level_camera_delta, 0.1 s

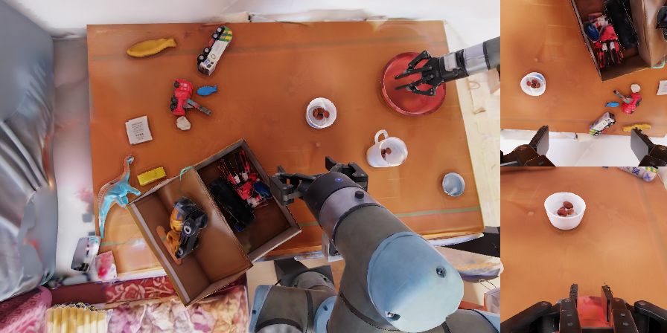R 544 845 374, -63 77 -2, -17 -11 98, 28. L 145 533 68, -10 88 47, -98 -1 -17, 88. Camera 964, 9 99 12, 100 -9 0

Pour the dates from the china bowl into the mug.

R420509505474510496501
